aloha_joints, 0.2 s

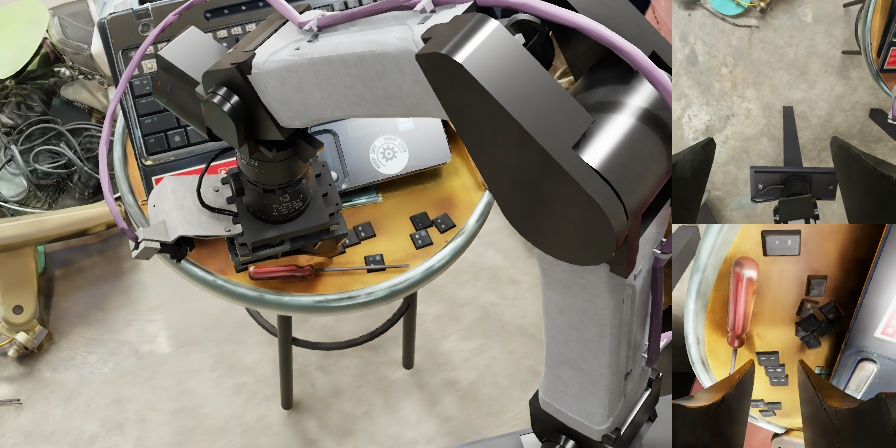R joints 37 106 65 -48 0 -57, 257 -71 21, 1 1 -100, 100 7 1, 31. L joints 12 86 110 -87 5 9, 277 280 317, 47 2 -88, 3 -100 0, 87. Camera -120 4 713, 48 -12 -87, -23 -97 0
[0.208, 1.499, 1.927, -1.513, 0.082, 0.158, 1.00, 0.653, 1.856, 1.133, -0.837, -0.003, -0.989, 0.36]

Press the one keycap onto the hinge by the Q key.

[0.208, 1.499, 1.927, -1.513, 0.082, 0.158, 1.00, 0.654, 1.871, 1.127, -0.832, -0.003, -0.990, 0.36]
